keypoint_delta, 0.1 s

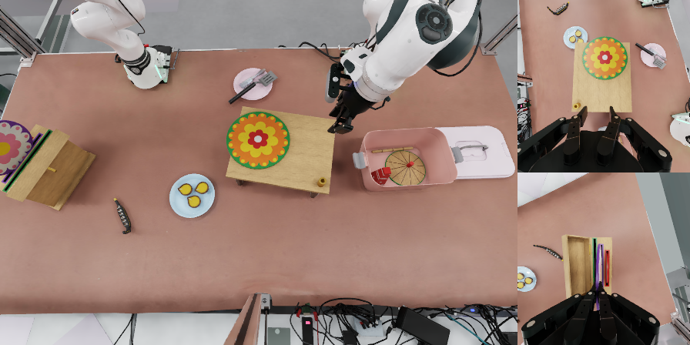R -859 671 363, 2 100 -1, -93 2 38, 6. L 200 664 395, -24 97 5, 18 0 98, 50. Camera 1046, -2 94 34, 100 2 0

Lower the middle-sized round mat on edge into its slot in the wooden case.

R500531502495499502505499498 L500500500499500495501500504
